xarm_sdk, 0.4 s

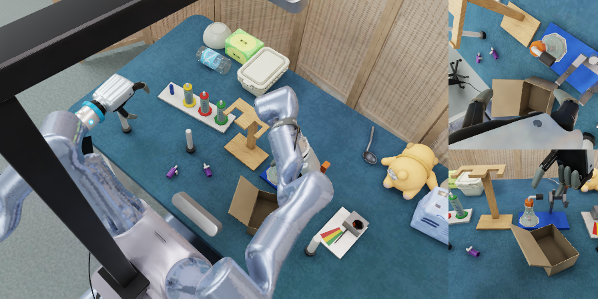R 407 -72 165, -23 52 -83, 45 -69 -56, 92, tips 5 47 132, 6 155 140, -7 87 84, -25 86 81, -44 91 80. L 276 382 200, 48 -24 -84, 87 19 45, 72, tips -1 50 138, 0 140 146, 11 83 87, 29 84 82, 48 90 80. Camera -112 -302 1196, 38 34 -86, 67 -74 0
right.set_servo_cartesian([407.2, -72.2, 164.8, -145.8, -4.5, 30.2])
right.set_gripper_position(787)
right.move_thumb(4.7, 47.4, 132.4)
right.move_index(5.6, 155.2, 139.5)
right.move_middle(-6.9, 86.9, 83.8)
right.move_ring(-25.1, 86.3, 80.7)
right.move_little(-44.3, 91.0, 80.2)
left.set_servo_cartesian([275.7, 381.7, 199.9, 152.0, 17.4, 93.3])
left.set_gripper_position(620)
left.move_thumb(-0.9, 50.1, 137.6)
left.move_index(-0.4, 139.9, 146.0)
left.move_middle(11.1, 82.6, 86.8)
left.move_ring(29.0, 83.6, 82.3)
left.move_little(47.7, 89.6, 79.8)

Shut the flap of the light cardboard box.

right.set_servo_cartesian([380.3, -92.8, 166.7, -134.4, -0.9, 15.2])
right.set_gripper_position(844)
right.move_thumb(4.6, 47.9, 132.5)
right.move_index(5.5, 154.5, 139.6)
right.move_ring(-25.1, 86.3, 80.8)
left.set_servo_cartesian([275.6, 380.2, 199.5, 152.1, 18.1, 93.2])
left.set_gripper_position(693)
left.move_thumb(-0.9, 50.9, 137.6)
left.move_index(-0.4, 139.8, 146.0)
